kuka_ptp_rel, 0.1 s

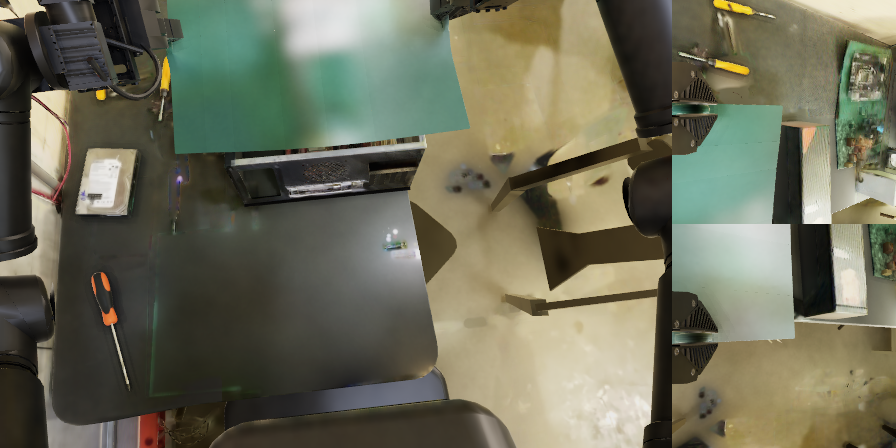R joints -78 -33 47 -61 -116 70 -62, 664 -236 269, 49 2 -87, 1 -100 -2, 9. L joints -61 28 -24 -81 106 71 74, 661 199 277, 64 -2 -77, 2 -100 4, 9. Camera 151 -4 817, 31 -4 -95, -11 -99 0

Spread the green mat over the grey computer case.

R: PTP_REL {A1 0.09, A2 0.66, A3 0.87, A4 1.63, A5 1.48, A6 -0.02, A7 1.89}
R: GRIP(0.0)
L: PTP_REL {A1 -0.24, A2 0.85, A3 -2.39, A4 0.95, A5 -0.35, A6 -1.18, A7 -2.32}
L: GRIP(0.0)
